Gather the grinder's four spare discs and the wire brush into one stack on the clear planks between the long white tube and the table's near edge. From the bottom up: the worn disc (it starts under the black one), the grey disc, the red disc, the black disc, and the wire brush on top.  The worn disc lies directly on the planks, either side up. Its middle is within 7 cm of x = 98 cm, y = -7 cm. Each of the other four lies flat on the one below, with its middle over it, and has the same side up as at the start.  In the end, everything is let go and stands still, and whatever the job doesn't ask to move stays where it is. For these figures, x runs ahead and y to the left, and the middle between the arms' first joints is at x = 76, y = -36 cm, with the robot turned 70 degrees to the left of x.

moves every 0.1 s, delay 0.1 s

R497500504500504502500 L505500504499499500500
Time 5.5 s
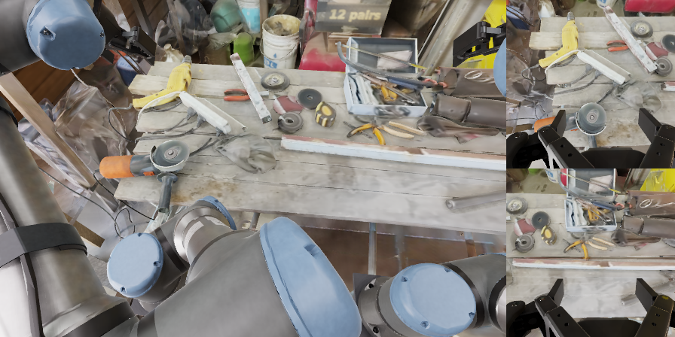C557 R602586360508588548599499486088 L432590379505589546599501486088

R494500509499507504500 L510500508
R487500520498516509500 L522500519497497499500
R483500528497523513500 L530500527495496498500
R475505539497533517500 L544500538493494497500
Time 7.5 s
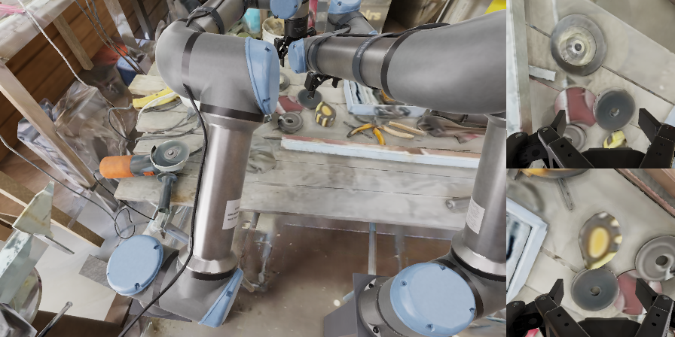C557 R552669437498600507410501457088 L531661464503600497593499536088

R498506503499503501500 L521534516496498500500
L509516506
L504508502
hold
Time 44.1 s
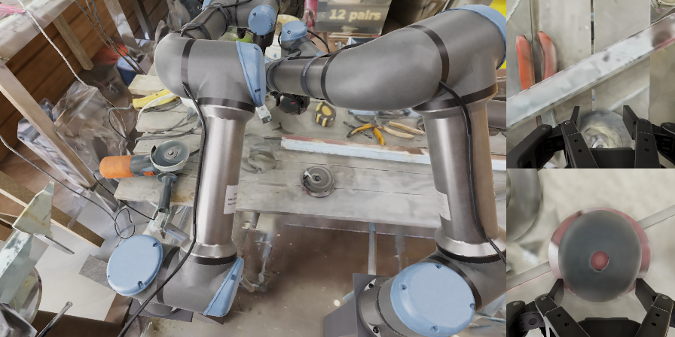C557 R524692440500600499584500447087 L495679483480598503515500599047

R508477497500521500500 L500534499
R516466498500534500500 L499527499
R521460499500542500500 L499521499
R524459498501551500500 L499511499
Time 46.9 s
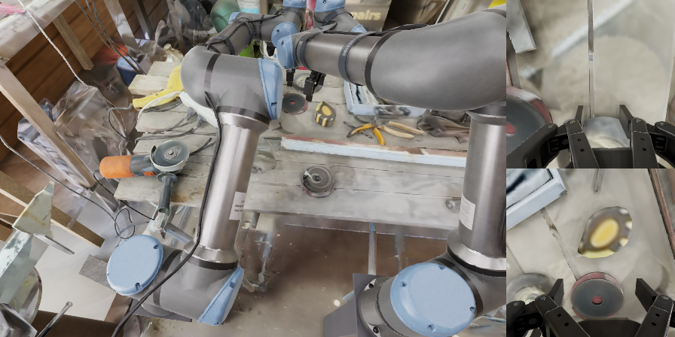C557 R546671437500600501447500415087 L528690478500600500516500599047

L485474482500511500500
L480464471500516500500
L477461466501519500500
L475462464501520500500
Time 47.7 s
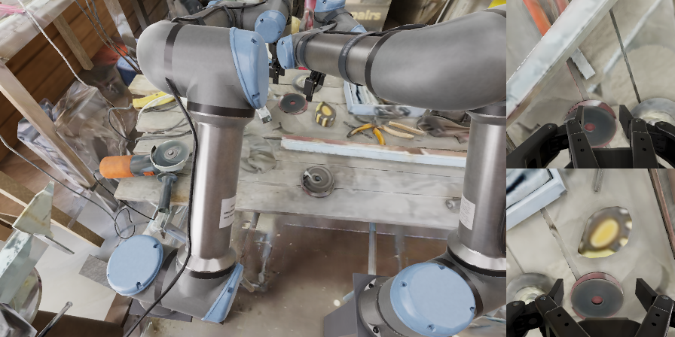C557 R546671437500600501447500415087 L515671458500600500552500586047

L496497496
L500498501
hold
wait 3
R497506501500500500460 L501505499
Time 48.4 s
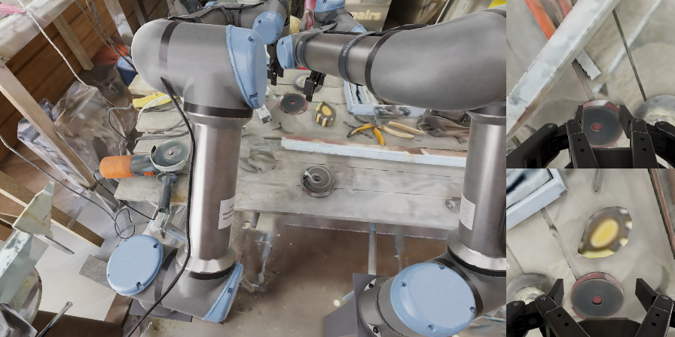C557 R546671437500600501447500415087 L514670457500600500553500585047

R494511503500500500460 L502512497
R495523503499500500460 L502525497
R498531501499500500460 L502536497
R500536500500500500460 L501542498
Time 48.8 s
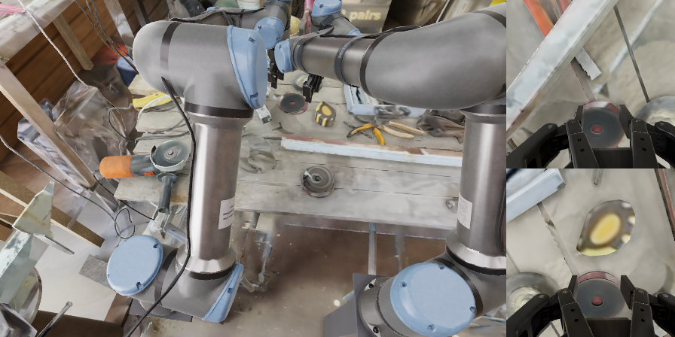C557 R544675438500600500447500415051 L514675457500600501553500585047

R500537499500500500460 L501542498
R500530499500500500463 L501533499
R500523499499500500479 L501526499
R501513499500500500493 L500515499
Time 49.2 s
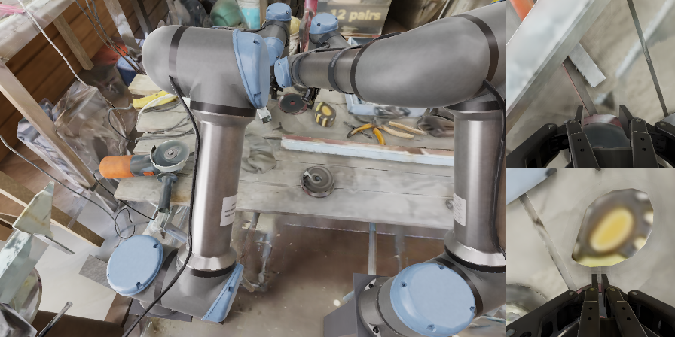C557 R544687438499600501447500415003 L514688456500600500553500585047

R501509499 L500511498
R500505499 L500506499
R500504500 L500506499
R500504499 L500505499
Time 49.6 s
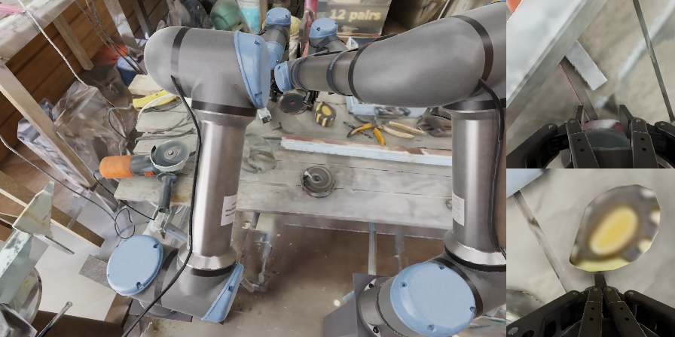C557 R544689438499600501447500415000 L514690456500600500553500585047

R501504499 L500504499
R501503499 L500504499
R501502500 L500504499
R500502500 L500502499
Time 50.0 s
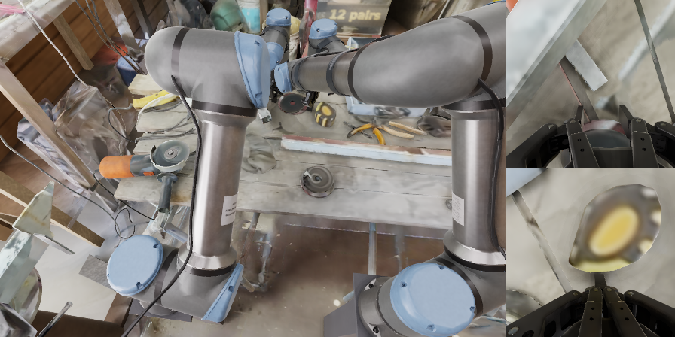C557 R544689438499600501447500415000 L514691456500600500553500585047

R500502500 L500502499
L500502499
L500502499
L500502499
L500502499
L500502499
L500502499
R500500500 L500501499
R500499500 L500499499
L501499499
L501499499
L503499498
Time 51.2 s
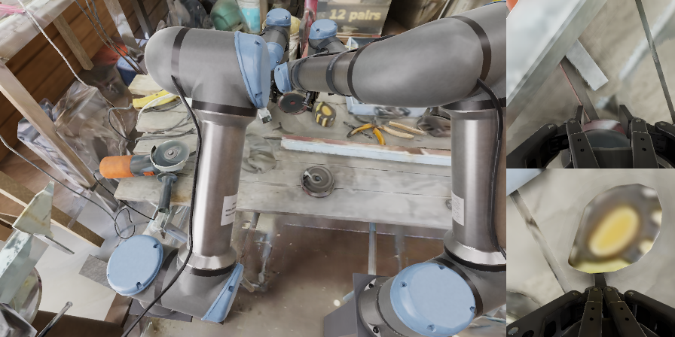C557 R544690438500600500447500415000 L514691456500600500553500585047

L504499498
L505499497
L505499497
L505499497
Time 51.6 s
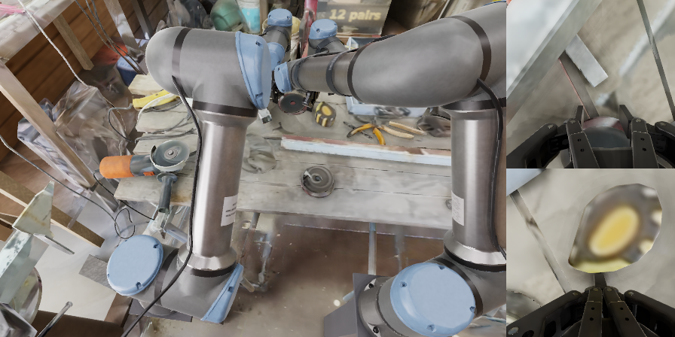C557 R544690438500600500447500415000 L515691456500600500553500585047

L505500497
L504501497
L503501497
L503501497
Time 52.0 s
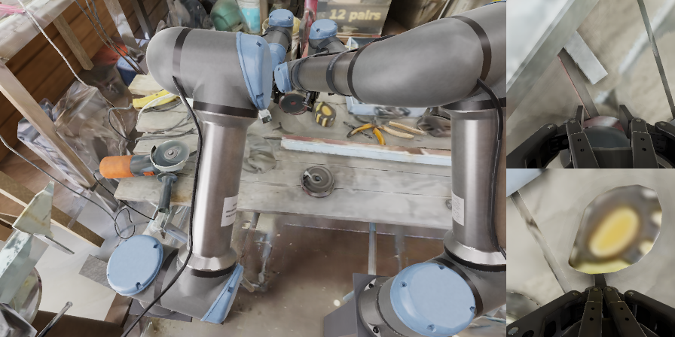C557 R544690438500600500447500415000 L516691455500600500552500585047

L503500497
L503500497
L504500497
L505500496
L506500495
L507500495
L507500495
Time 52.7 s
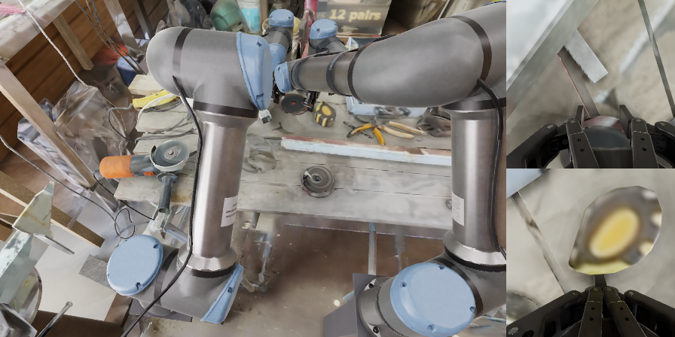C557 R545690438500600500447500415000 L516691455499600501552500585047

L506500495
L506500495
R498499501 L506500496
R498499501 L506500496
R498499501 L506500496
R498499501 L505501495
R498499501 L505501495
R498499501 L506501496
R498499501 L506500496
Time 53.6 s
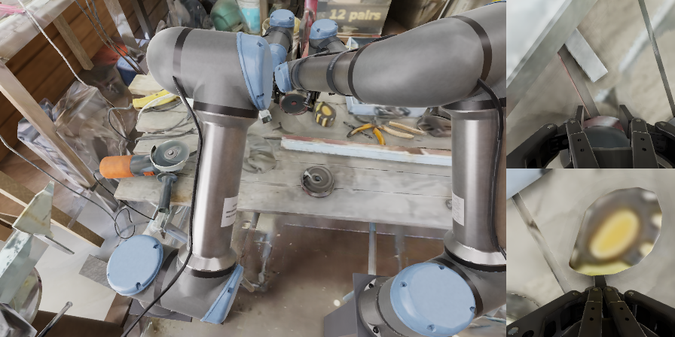C557 R545690438500600500447500415000 L516691455499600501552500585047

R498499501 L506500496
R498499501 L505501495
R498499501 L505501495
R498497501 L505499496
R498494501 L506496497
R498490501 L506492497
R498487501 L506489499
R498487502 L505489498
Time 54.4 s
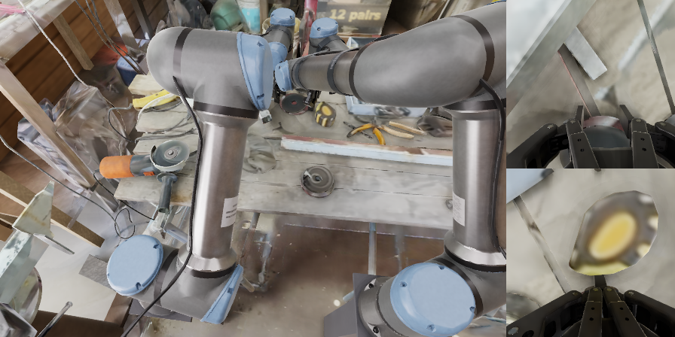C557 R545688437500600500447500415000 L517690455499600500552500585047

R498488502 L505490498
R499492505 L505493501
R500494508 L507495504
R503497512 L509498509
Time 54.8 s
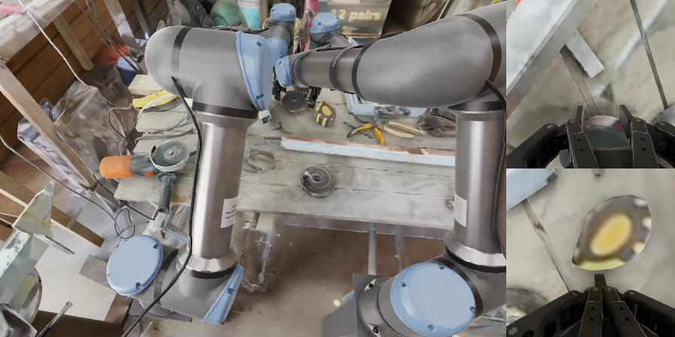C557 R545685438500600500447500415000 L517686456499600500552500585047

R504499514 L510501510
R504501514502500499500 L510503510502501498500
R503503512504500498500 L509504508504501497500
R502505507507500497500 L507506503507501496500
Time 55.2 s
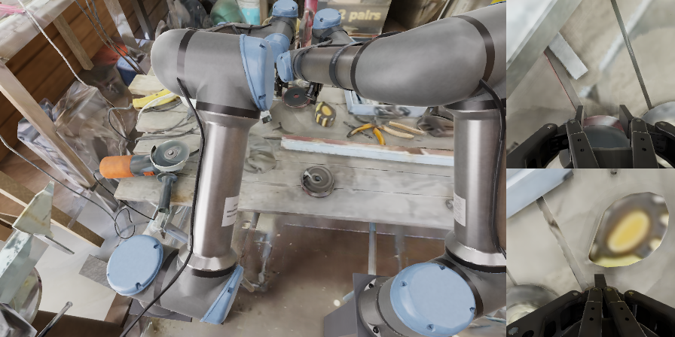C557 R547685442501600501447501415000 L519686460500600502553498585047

R499507504509500496500 L505505500508500495500
R497505501509500496500 L503505497507500496500
R497502502508500497500 L503502498506500496500
R497500502504499499500 L503501498503501498500
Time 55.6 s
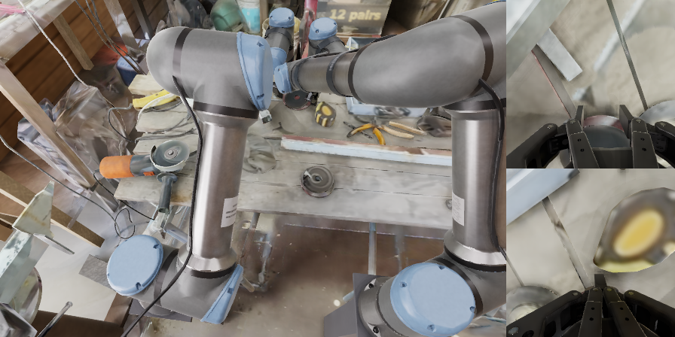C557 R548688443506599511447512416000 L520689461505599512552487584047

R497499502 L503500498
R497499501 L503500498
R497499501 L503500498
R497499501 L503501498
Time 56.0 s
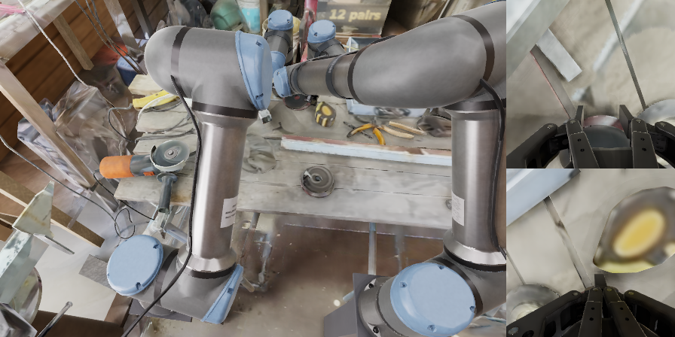C557 R548688443507599513448514416000 L520689461506599514552485584047

R497499501 L503501498
R497499501 L503501498
R497499501 L503501498
R498499500 L502501498
R499499500 L500500499
R501499499 L499500500
R503499498 L497500501
R503501498 L497501502
R502503499 L498502502
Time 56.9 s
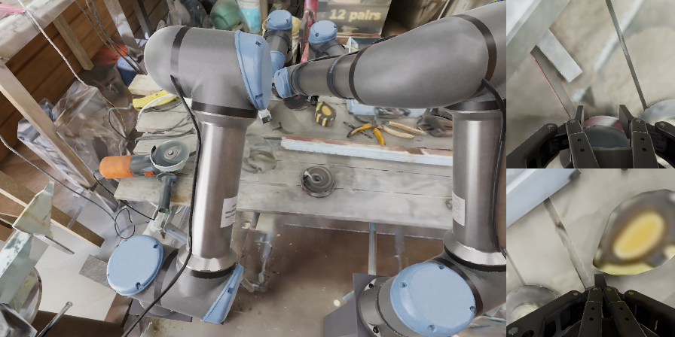C557 R549688443507599513448515416000 L520689461506599514553485584047

R500504500 L500503501
R500505500 L500503501
R500504500 L500502501
R500502500 L500501500
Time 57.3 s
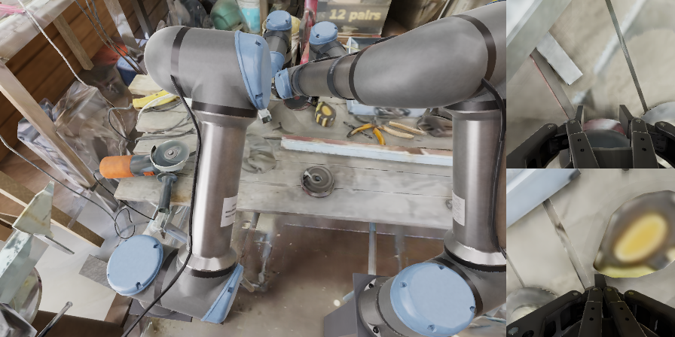C557 R549689443507599513448515416000 L520689462506599514553485584047

R498501501 L502501500
R497501501 L503500499
R496501502 L504500498
R496501501 L504500498
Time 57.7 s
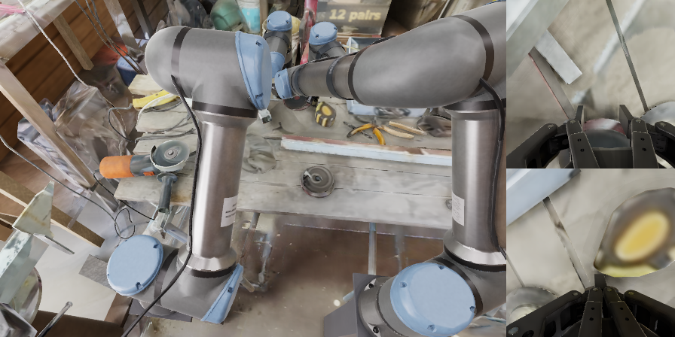C557 R549689443506599513448515416000 L520690461507599514553485584047

R497501501 L503500498
R497500501 L503500498
R497499501499500501500 L503499497499500500500
R497497501 L503498497497500501500
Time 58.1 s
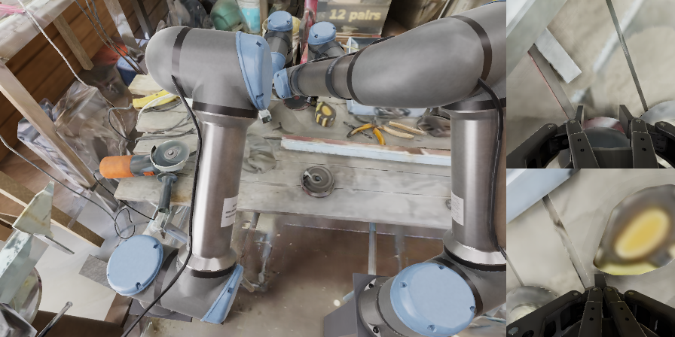C557 R548689444507599513448514416000 L520690461506599514552485584047

R497494501496500503500 L503496497495500502500
R497492501494500504500 L504494498494500503500
R497490501493500505500 L504494497493500503500
R497491501493500504500 L504494497492500503500
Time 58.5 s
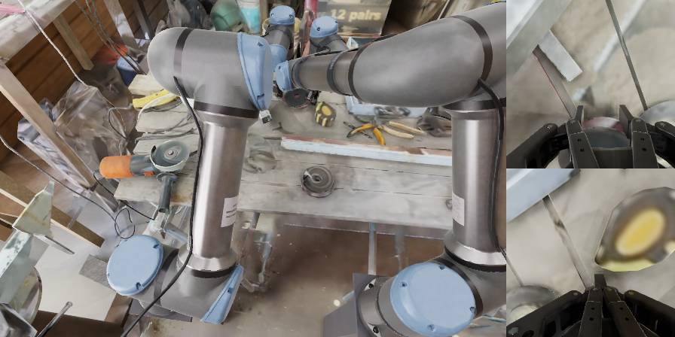C557 R548687444504600507447508416000 L520688461503600508552491585047

R497492501495500503500 L504496497493501503500
R496494501496500503500 L504497497495501502500
R497497501 L505500497
R497498501 L504500497
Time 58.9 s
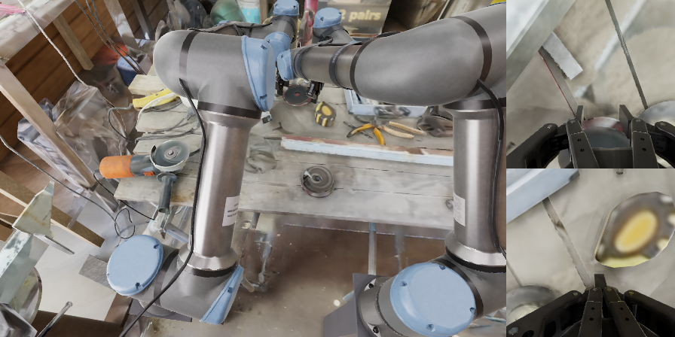C557 R548685443500600500446500416000 L520686461500600501553499585047

R497499501 L504501497
R497499501 L504501497
R497499501 L504501497
R497499501 L504501497
R497499501 L504501497
R497499501 L504501497
R496492501 L504494497
R496485501 L505486497
R496472502 L505474497
R496465502 L505466498
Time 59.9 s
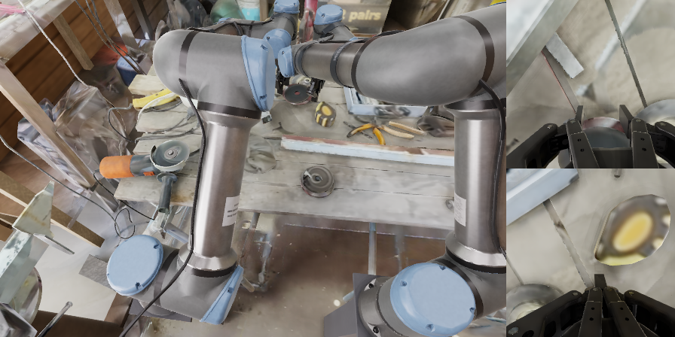C557 R548682443500600499446500416000 L520683461499600500553500585047

R496467499 L505468495
R497474497 L505475492
R497486492 L505487487
R497494487 L506494483
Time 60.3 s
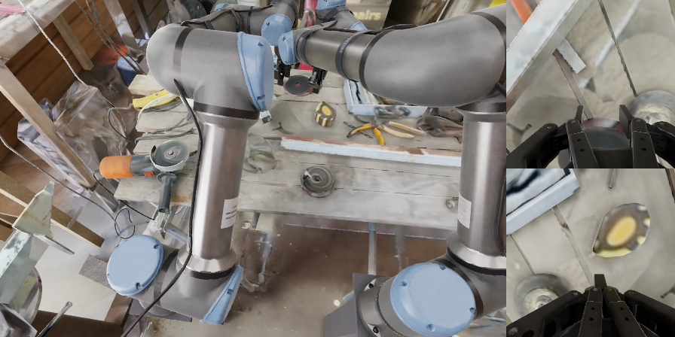C557 R548672442500600500447500415000 L520673460499600501553500585047

R497498482 L506499477
R497497480 L506498475
R498497476 L506498471
R498497474 L507498469
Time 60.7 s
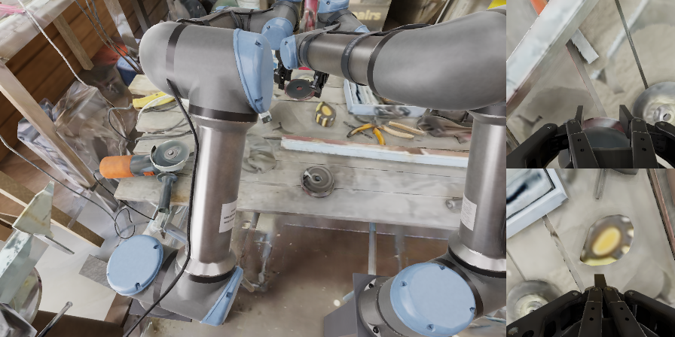C557 R549672435500600499447500415000 L521673453499600500553500585047

R498498470 L507499465
R498498468 L507499463
R499497465 L507498461
R499497464 L508498459
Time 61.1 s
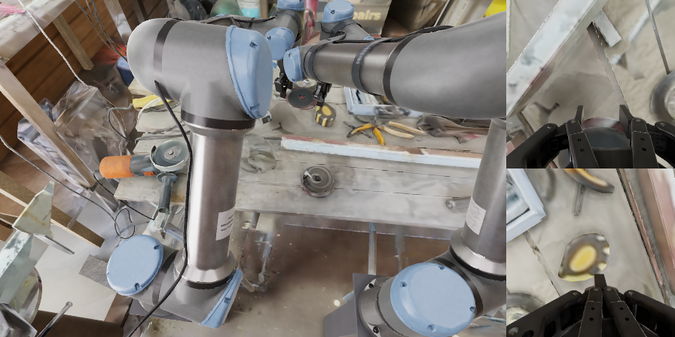C557 R550672423500600499446499416000 L521673441499600500553500585047

R499497462 L508498457
R499498461 L507499456
R499497460 L507498455
R499498459 L507499454
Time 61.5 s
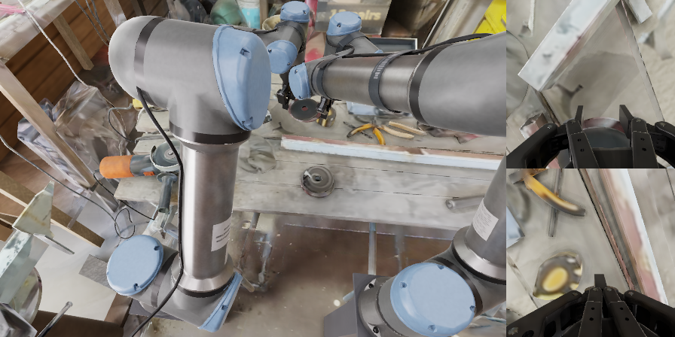C557 R551671409500600499447500416000 L523673426499600500553500585047

R499497459 L508498453
R499498459 L508499453
R499497459 L507498454
R498498459 L507499454
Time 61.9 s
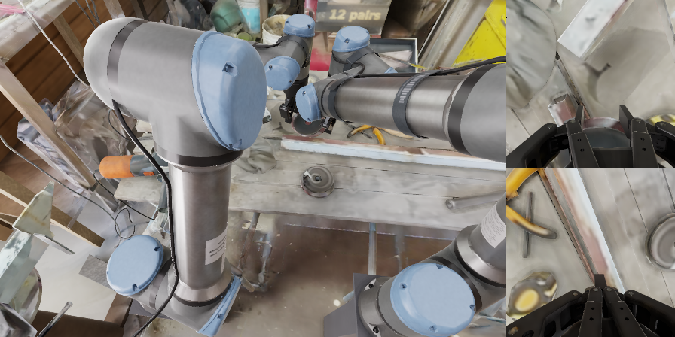C557 R552671393500600499446500416000 L524673410499600500553500585047

R498497460 L507498454
R499498461 L507499455
R499497462 L507498457
R499498463 L507499458
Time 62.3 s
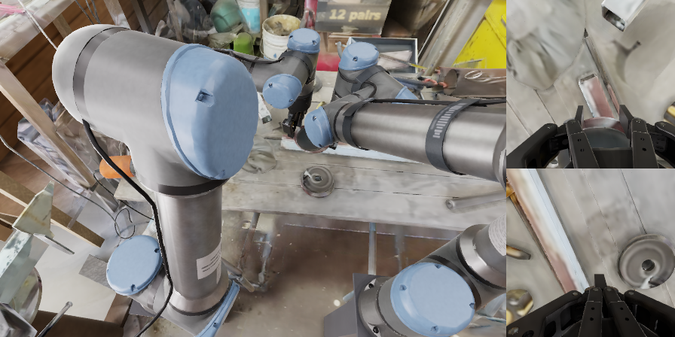C557 R553671377500600499447500416000 L525673395499600500553500585047

R498497466 L507499460
R498498468 L507499462
R498498471 L507500465
R498499472 L507501467
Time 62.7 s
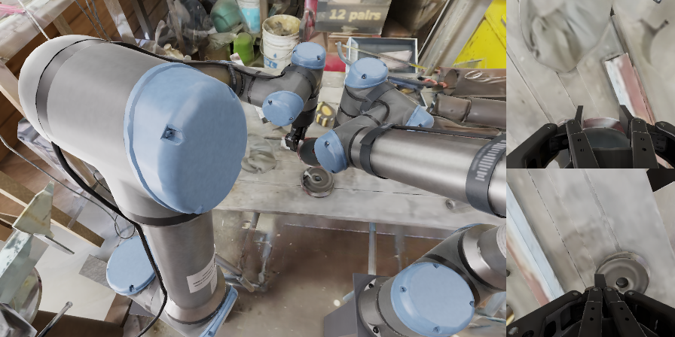C557 R554671364500600499446500416000 L526673381499600500553500585047

R497508476 L506510470
R497517479 L506518473
R497527484 L505527478
R497529487 L506531481
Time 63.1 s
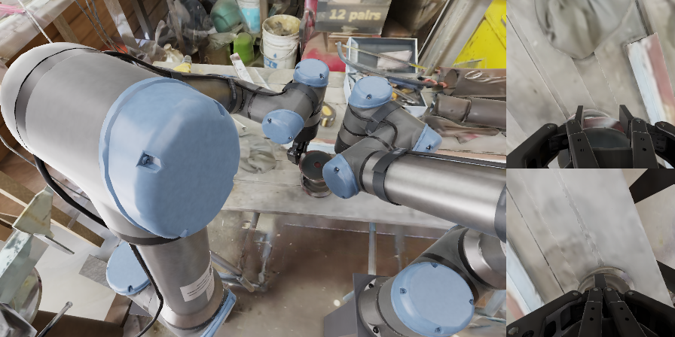C557 R555676354501600499447500415000 L527677372499600501553500585047

R496526492 L505528486
R496519495 L505522489
R495509499 L504511493
R495502501 L504505495
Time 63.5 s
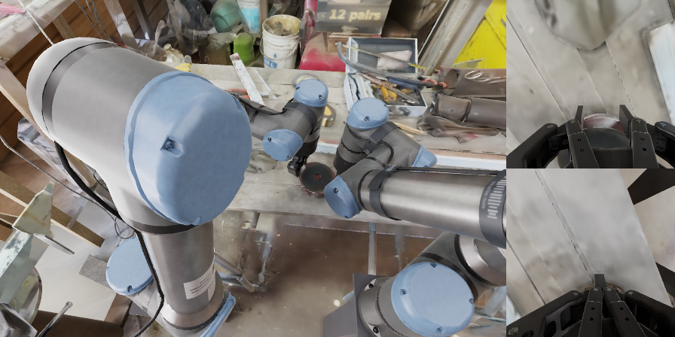C557 R555685350501600499447500415000 L527686368499600501553500585047

R495498503 L504500497
R496498503 L504500497
R496498503 L504500497
R495498503 L504500497
R495498503 L504500497
R495498503 L504500497
R497497502 L502500498
R499497500 L500499499
R502495500 L498498502
R505494500 L495495505
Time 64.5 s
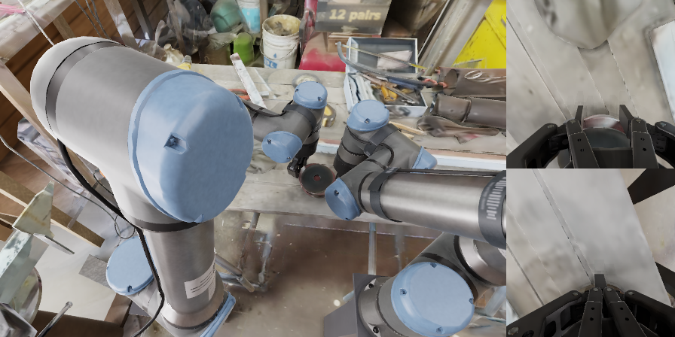C557 R555685350500600500447500415000 L527687368500600500553500585047

R506484513 L495485518
R504475527500499500500 L498474530500499499500
R503465547 L501463548
R504463557500498501500 L502458557500498499500
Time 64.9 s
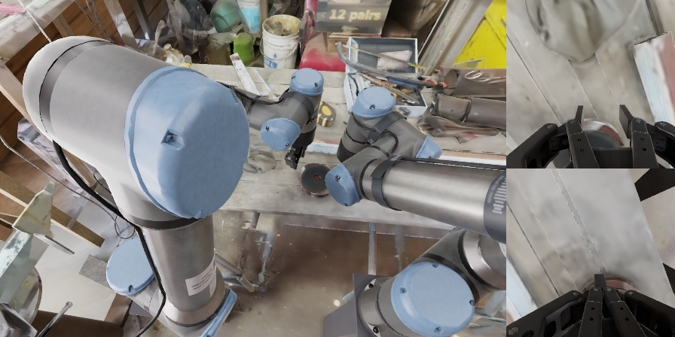C557 R557679356499600500447500415000 L526681375500600500553500585047

R506468572 L502460572
R506475580501498502500 L502465579499498499500
R507488589501498501500 L502479589
R507495593501497501500 L502489592499498498500
